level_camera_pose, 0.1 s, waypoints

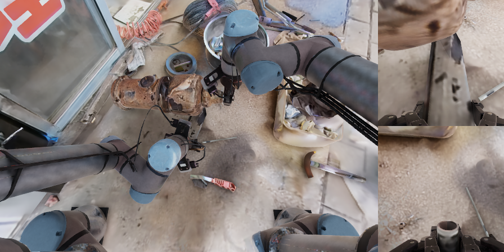R 141 582 375, 7 100 -3, -22 -1 -97, 27. L -13 702 259, 18 87 46, 94 0 -35, 69. Camera 757, -1 91 41, 100 1 0
R535646344507600497478499403027 L497675315518587546594500465069

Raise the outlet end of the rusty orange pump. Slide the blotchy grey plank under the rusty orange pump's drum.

R535645344507600497478499403000 L499678322518587546593500464029
